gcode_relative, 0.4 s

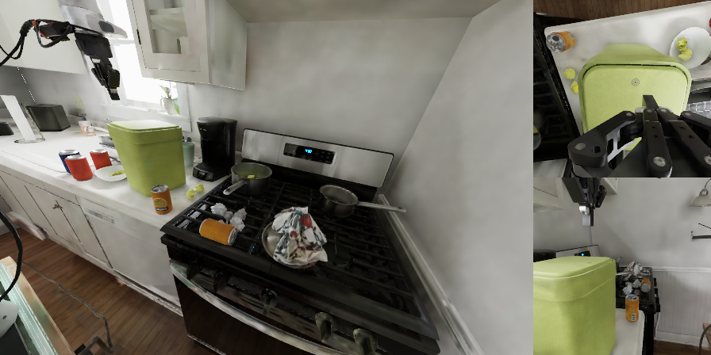R 454 183 392, 9 0 -100, 1 100 0, 0. Camera 139 -589 438, 82 37 -44, 46 -88 10

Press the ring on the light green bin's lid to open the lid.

G91 G1 X7.0 Y-4.1 Z-53.6 A0.0 B-6.0 C-1.6 S0.0
